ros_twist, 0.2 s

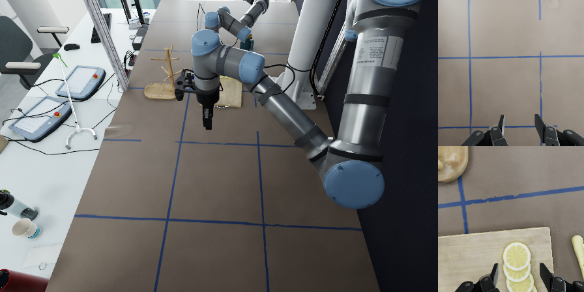R 461 -123 70, 0 0 -100, -13 -99 0, 72. L 436 547 344, 0 0 -100, -2 -100 0, 55. Camera 379 1117 999, 2 -58 -82, -100 -4 0

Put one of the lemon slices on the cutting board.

right_twist: {linear: {x: 0.000, y: 0.000, z: 0.000}, angular: {x: 0.00, y: 0.00, z: 0.00}}
right_gripper: {position: 0.072}
left_twist: {linear: {x: 0.000, y: 0.000, z: 0.000}, angular: {x: 0.00, y: 0.00, z: 0.00}}
left_gripper: {position: 0.056}
